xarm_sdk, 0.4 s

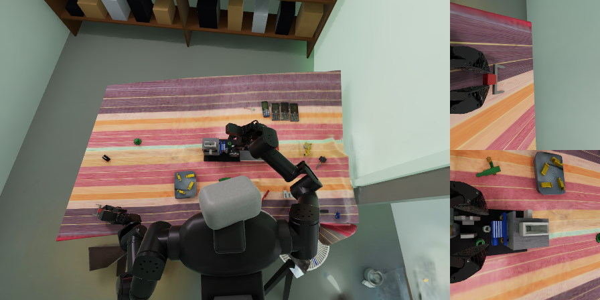R 447 -25 151, 4 51 -86, 100 -8 0, 51. L 136 700 34, 23 86 -45, 96 -26 -1, 19. Camera 66 0 1286, 30 0 -96, -5 -100 -2
right.set_servo_cartesian([447.4, -24.7, 151.2, -180.0, -31.1, 85.6])
right.set_gripper_position(470)
left.set_servo_cartesian([136.0, 699.6, 33.6, -179.2, -63.0, 74.0])
left.set_gripper_position(179)

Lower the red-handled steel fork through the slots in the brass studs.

right.set_gripper_position(474)
left.set_servo_cartesian([136.6, 700.5, 62.6, -179.4, -63.1, 74.1])
left.set_gripper_position(0)
